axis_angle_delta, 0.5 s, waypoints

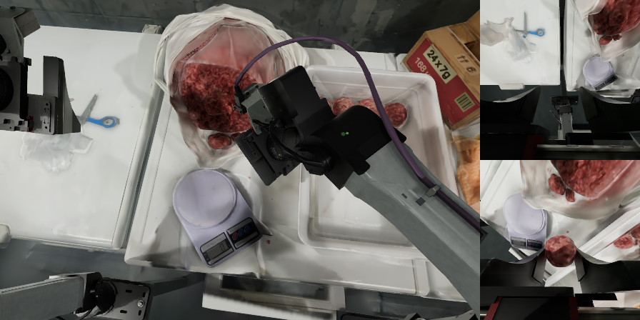R 305 -14 179, 32 38 -86, 75 -66 -2, 57. L 273 349 310, 47 -2 -88, -1 -100 2, 87. Camera 93 18 691, 37 5 -93, 13 -99 0

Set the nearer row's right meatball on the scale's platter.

right position: -4.7 10.2 -0.2; rotation: 0.76 -0.56 -0.33 6.4; gripper: 5.2
left position: 0.0 0.0 0.0
